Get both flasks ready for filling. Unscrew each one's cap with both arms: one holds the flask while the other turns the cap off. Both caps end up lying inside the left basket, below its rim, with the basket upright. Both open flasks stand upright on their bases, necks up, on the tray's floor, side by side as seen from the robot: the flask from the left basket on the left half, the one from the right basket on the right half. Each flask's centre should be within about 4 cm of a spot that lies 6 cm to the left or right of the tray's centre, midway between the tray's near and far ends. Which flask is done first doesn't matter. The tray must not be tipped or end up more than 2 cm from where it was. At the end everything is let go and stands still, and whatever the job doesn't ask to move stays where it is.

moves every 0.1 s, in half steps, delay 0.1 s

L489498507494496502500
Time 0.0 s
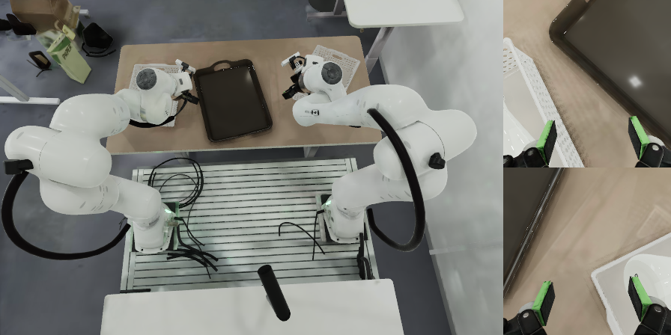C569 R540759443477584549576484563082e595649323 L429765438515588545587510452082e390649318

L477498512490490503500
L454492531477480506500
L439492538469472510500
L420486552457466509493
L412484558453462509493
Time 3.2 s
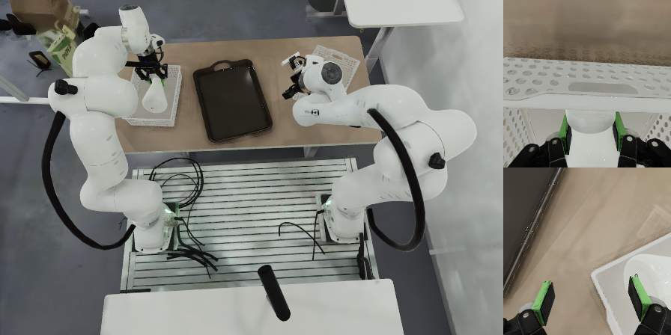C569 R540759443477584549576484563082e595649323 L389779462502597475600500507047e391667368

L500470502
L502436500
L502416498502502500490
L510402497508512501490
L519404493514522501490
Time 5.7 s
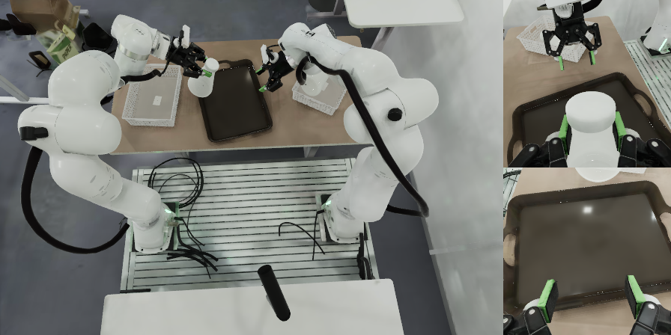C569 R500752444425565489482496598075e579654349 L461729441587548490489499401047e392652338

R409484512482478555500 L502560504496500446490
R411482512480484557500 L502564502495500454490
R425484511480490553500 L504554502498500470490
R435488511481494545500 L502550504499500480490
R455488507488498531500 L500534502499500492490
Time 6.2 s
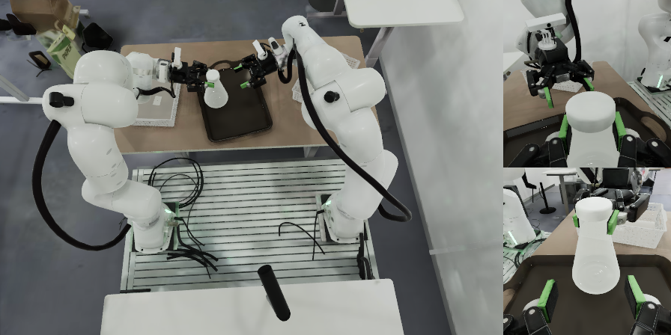C569 R479749446408521468467500594075e559670367 L461744441599510488488500401047e395660358

R468490506493498520500 L502524504
R486492503497500510500 L500512504
R496496504 L500508502
L500504502
hold
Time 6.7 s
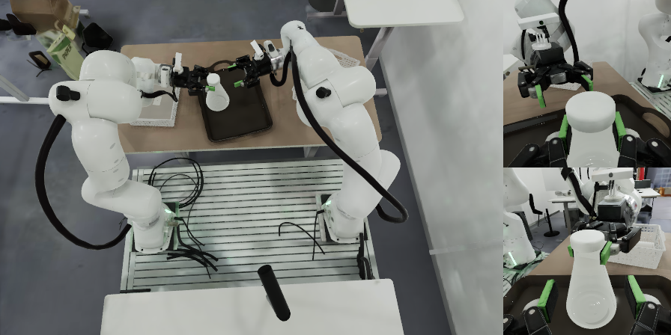C569 R474748447406507467467500594075e557675373 L461749441599507487487500401047e396663362

R498498498
hold
hold
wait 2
L500502500500500500526
L498500500500500500526
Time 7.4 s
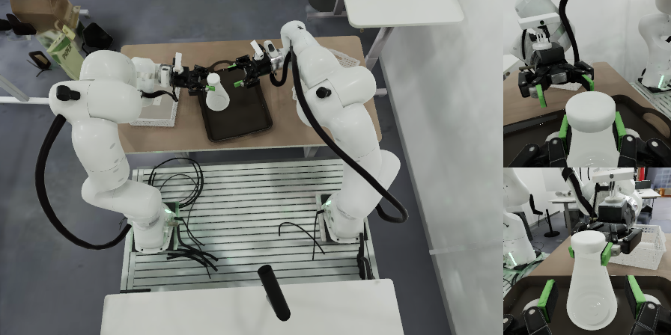C569 R473748447406507467467500594075e557675373 L462749441599507487487500401047e396663362

L498500500500500500526
L498498500500500500519
L486492501502500500511
L474488502
L458482503501502508500
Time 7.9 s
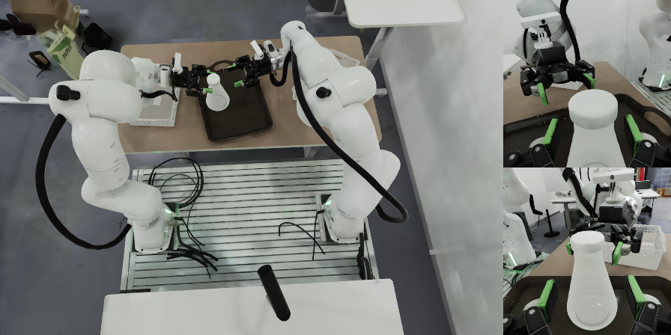C569 R473748447406507467467500594075e557675373 L460749442599507488488500401073e395662362

L454478501501504514500
L466472502504508528500
L478474498505512538500
R490500495 L500476498508514551500
R480500493 L510478495512516555500
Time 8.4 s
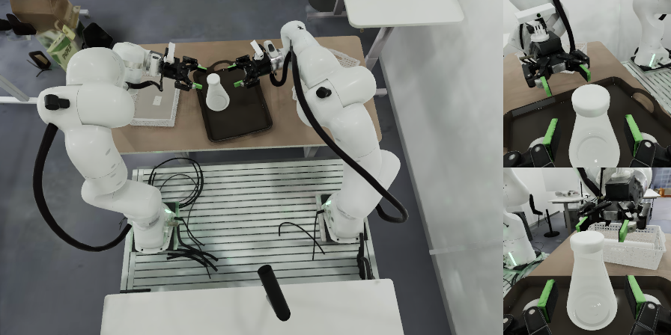C569 R473748447406507467467500594075e557675373 L451743443594530482481501402073e393658355

R459502485 L517480493514516557500
R447504482 L512478495514514557500
R441504480 L508480499516514557500
R443504482 L510478497516514555500
R459502487 L510480497518514555500
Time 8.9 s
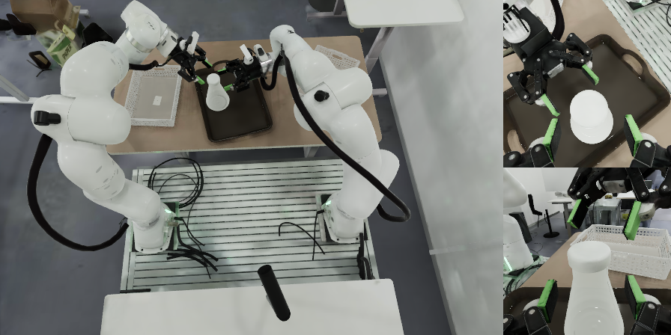C569 R462748442406507467467500594075e555675371 L455738442563575479467501406073e395654343

R471502492 L508480499520514554500
R484502499498500498460 L508476499524514554500
R490502501498500498460 L508476499524514554500
R494502502500498500460 L508480499523512548500
R498502500500498500460 L506482500519510539500
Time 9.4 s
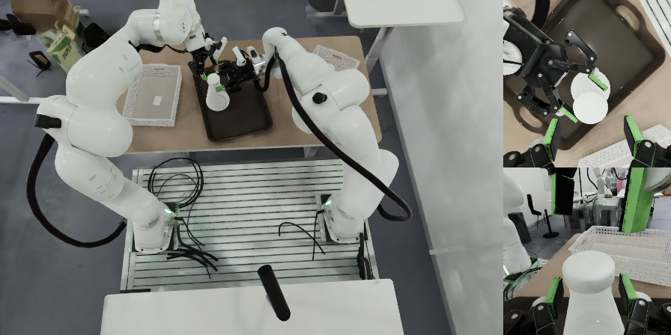C569 R456748441406507467467501594059e553675369 L458732442518598491453501412073e399652339

R500502502500500500460 L498488502514506527500
R500500502500500500460 L500490502509504519500
R500500500500500500460 L498496500503502508500
R500500500500500500460 L496496502
L496498500
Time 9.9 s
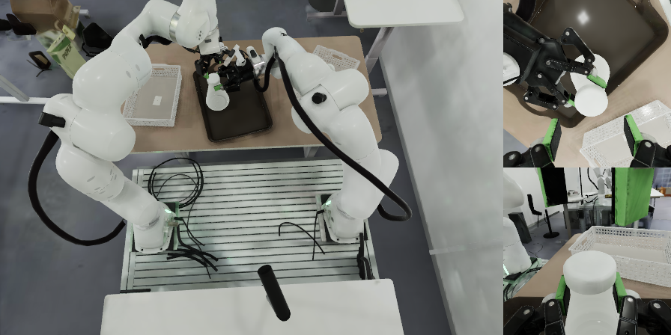C569 R456748441406507467467501594047e553676370 L459730442500600500449500414073e401653338

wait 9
L500508500
L500516500
L500532502
L500542502
L500548502
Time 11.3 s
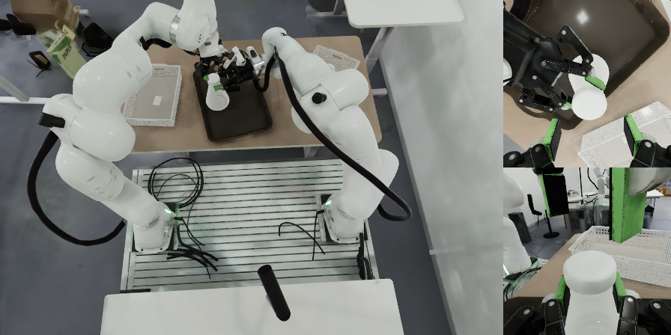C569 R456748441406507467467501594047e553676370 L458735441499600499449499414073e401653338

L500546502
L500534504
L500524504
L502512504
L502508502
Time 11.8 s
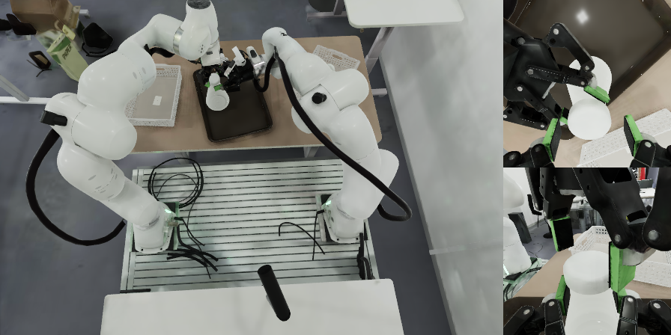C569 R456748441406507467467501594047e553676370 L458743441499600500449499414073e401653339

L502504502500500500460
L502504502500500500460
L502504504500500500460
L502504504500500500460
L500504500500500500460
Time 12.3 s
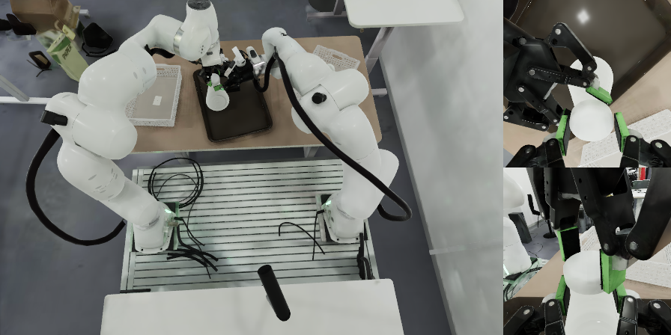C569 R456748441406507467467501594047e553676370 L458744442500600500449500414052e402653339

L500504500500500500460
L500504500500482500460
L500504500500464500490
L500504500500434500490
L500504500498410500490
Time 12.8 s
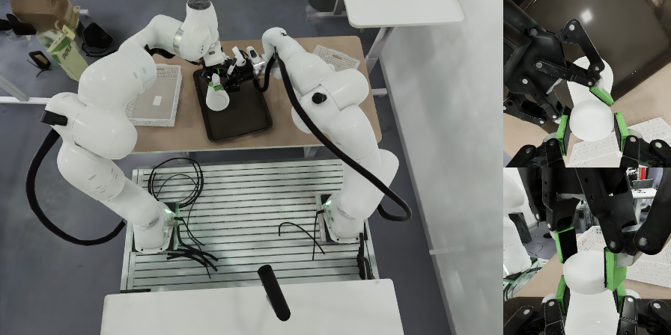C569 R456748441406507467467500594047e553676370 L458744442500600500468500405052e402653340

L500504500498398500490
L500502500498396500490
L500502498500394500490
L500500498500394500490
L500500498498398500490
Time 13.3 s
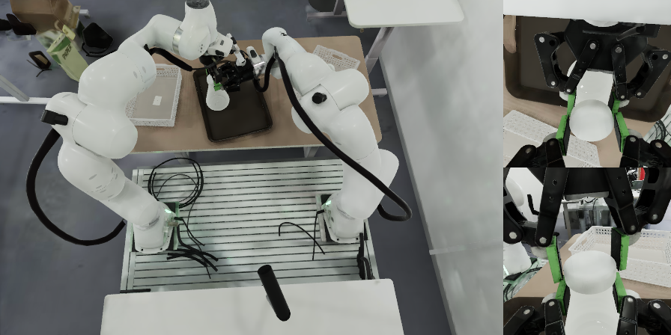C569 R456748441406507467467501594047e553676370 L459744442500600500566500425052e402653340

L498498498498400500490
L498492498498430502490
L498488498500460502490
L498486498500482502490
L498484498
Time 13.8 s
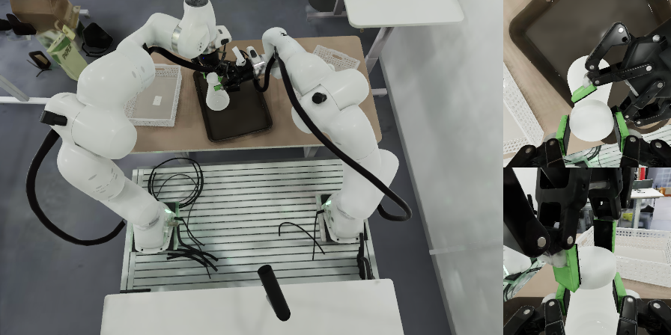C569 R456748441406507467467501594047e553676370 L459742442500600500596500471052e401653339

L498488498
L498496498
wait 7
L498490500
L496480500
R502500500500500500525 L476476494
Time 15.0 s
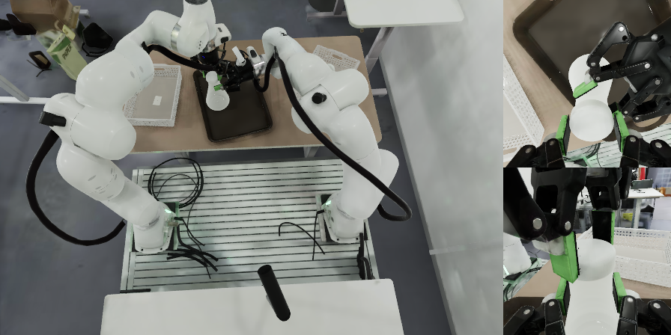C569 R456748441406507467467501594047e553676370 L459739442500600500596500471052e400653338

R502500500500500500525 L457480487
R502500500500500500525 L425500479
R502498500500500500519 L412516474
R514494505500500500511 L400532473
R527490510 L398538473
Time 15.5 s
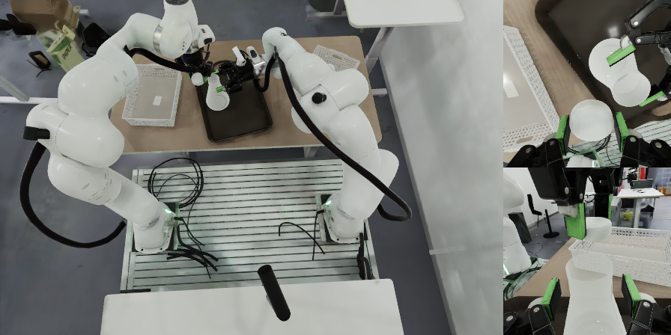C569 R456749441406507467467501594071e553675370 L442739438499600499596500472052e394651331

R553484516494500494500 L394540472
R571484519487500489500 L394540470
R585484522477502478500 L396540471
R590488524470504470500 L396540473
R587492520465508461500 L396540475
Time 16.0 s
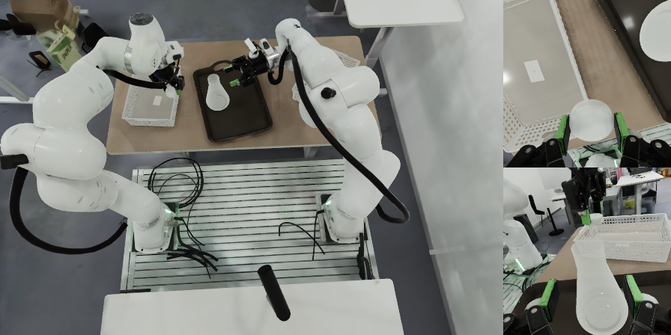C569 R473746446407514466469517593072e559672371 L414750431499600499596500472052e386649321

R583494520459510457500 L396540473
R581500518459512457500 L410548476
R583500520459512457500 L423558479
R585500522461516457500 L451576488
R583498520463518457500 L468588494
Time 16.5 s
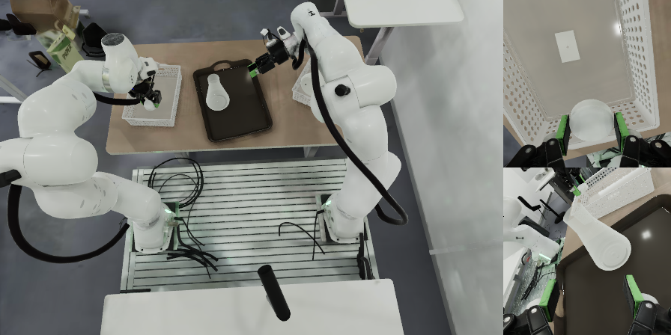C569 R495746452413537467494559580072e567667369 L390763424500600499596500472052e382650316

R583498520463522457500 L488588501
R583498520463524457500 L498578504
R583500522465526457500 L504550504
R583498520467528458500 L504532502
R583498520469530458500 L502514502
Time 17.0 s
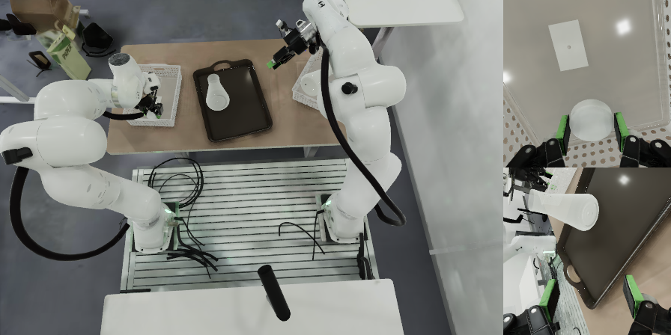C569 R520747459427560469542577549072e571665369 L387782424499600499596501471052e384650327

R583498520471532458500 L502508500
R583502520471534458500 L502504500
R583506522473536460500
R583512522477538460500
R581518522477538460500
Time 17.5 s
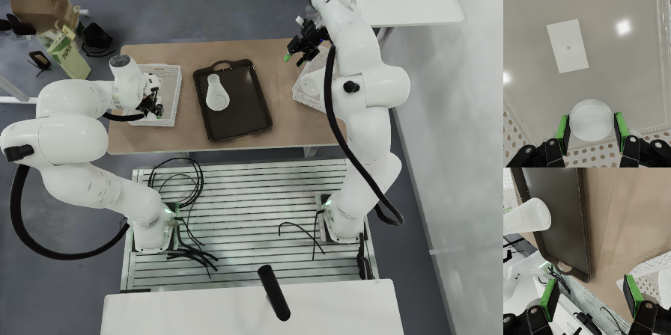C569 R540748464442576472576563513072e572665369 L387783424499600499596500471052e385650328

R579520522481540461500
R579522524481542461500
R581520522485546463500
R581520522487546463500
R581520522491546461500
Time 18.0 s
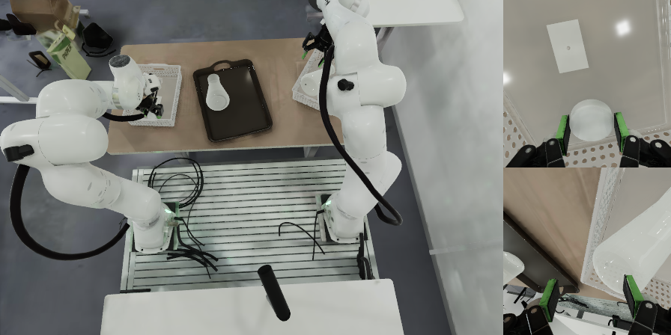C569 R562754470461589476590531469072e571667372 L387783424500600500596500471052e385650328

R579522520491548461500
R569518519494542468500
R561516516496536474500
R543510513499526482500
R528506508501516488500
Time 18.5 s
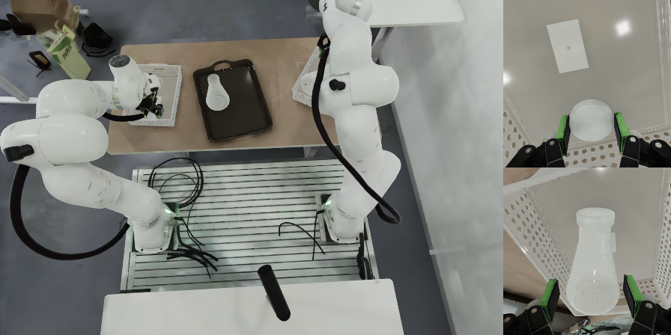C569 R581759475481596481576503435072e568669373 L387783424500600500596500471052e385650328

R510500503500508494500
hold
hold
hold
hold
R500510500 L502500500500500500520
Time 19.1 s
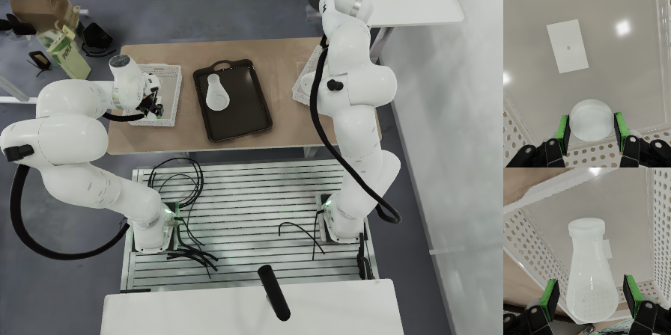C569 R583760476484597482572500431072e567670374 L387783424500600500596500471052e385650328

R500522502 L502498500500500500520
R502546504 L502498500500500500520
R502560506 L500498500500500500513
R504566506 L500486500500500500505
R501564508 L500474500
